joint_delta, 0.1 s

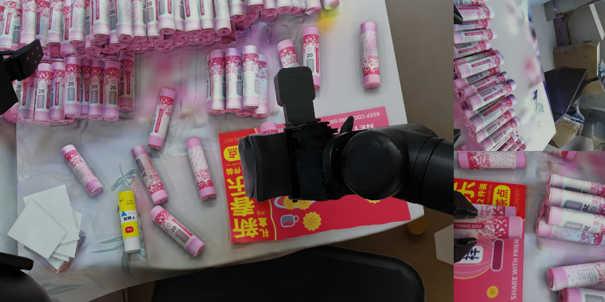R joints -40 -48 88 -111 -111 18 -40, 309 -49 55, 20 41 -89, 21 -90 -37, 23. L joints 3 15 15 -135 -18 76 -51, 465 331 259, 78 -22 -58, -27 -96 0, 105. Camera 141 -197 852, 22 28 -94, 6 -96 -27

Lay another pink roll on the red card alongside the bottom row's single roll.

R509501498498491491492489
